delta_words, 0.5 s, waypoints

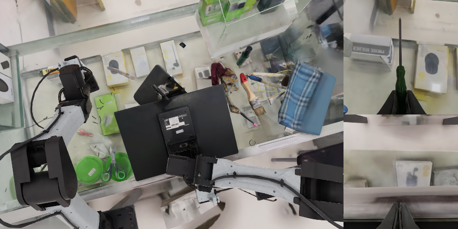R 89 828 -29, 2 100 -2, -97 1 -25, 3. L -328 827 300, -27 71 65, 93 1 37, 10. Camera 842, 0 98 19, 100 0 0

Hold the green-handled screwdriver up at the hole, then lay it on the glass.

R left 2 up 64 away 1 tipaway 1 tipleft 1 close 3 L right 0 close 10
